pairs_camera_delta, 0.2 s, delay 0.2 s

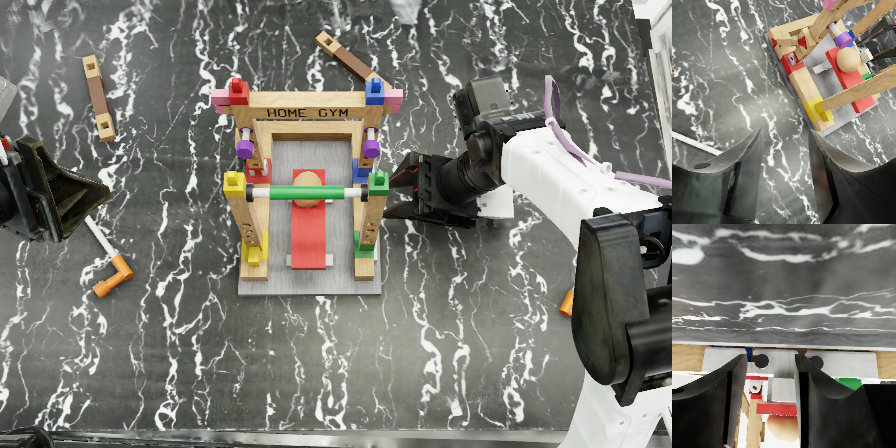R 85 -34 833, -42 27 87, -5 95 -31, 37. L -257 -42 605, 53 -49 70, 85 30 -44, 33. Camera 803, 2 -34 -94

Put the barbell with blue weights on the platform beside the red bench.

R: position x=+8 y=-5 z=-51 rotation rx=-1.2 ry=-5.8 rz=-0.6 grip=-1 | L: position x=+0 y=+0 z=+0 rotation rx=+0.0 ry=+0.0 rz=+0.0 grip=+1
